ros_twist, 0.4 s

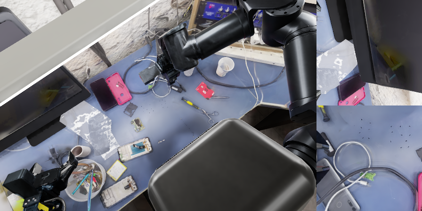R 410 -198 90, 0 0 -100, 100 -8 0, 29. L 360 318 222, 79 -24 -57, -28 -96 2, 107. Camera 162 33 853, 22 -15 -96, -58 -82 0

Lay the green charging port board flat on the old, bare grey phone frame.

right_twist: {linear: {x: 0.068, y: 0.091, z: -0.034}, angular: {x: -0.01, y: 0.00, z: -0.16}}
right_gripper: {position: 0.029}
left_twist: {linear: {x: 0.000, y: 0.000, z: 0.000}, angular: {x: 0.00, y: 0.00, z: 0.00}}
left_gripper: {position: 0.107}
